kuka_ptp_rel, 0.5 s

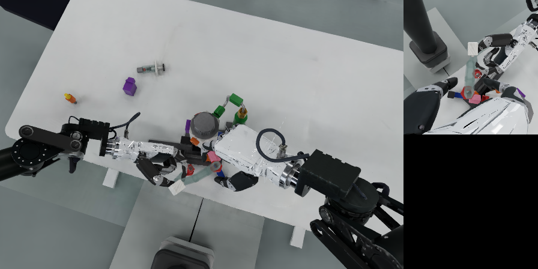R joints 101 -32 -34 94 -55 -8 23, 321 3 219, -37 44 -82, 55 81 18, 37, tips -1 99 197, -1 166 206, -11 117 143, -31 122 144, -48 129 144. L joints -36 36 -21 -80 41 -31 -8, 282 62 122, -43 -90 9, 79 -42 -44, 15, tips 26 108 197, 28 155 205, 31 119 145, 50 121 142, 66 128 140. Camera 241 -21 760, 25 12 -96, 36 -93 -2

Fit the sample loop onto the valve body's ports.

R: PTP_REL {A1 -0.11, A2 0.09, A3 -0.06, A4 0.16, A5 -0.04, A6 -0.17, A7 -0.16}
R: GRIP(32.8)
L: PTP_REL {A1 0.00, A2 0.00, A3 0.06, A4 -0.09, A5 0.01, A6 0.13, A7 0.07}
L: GRIP(0.0)
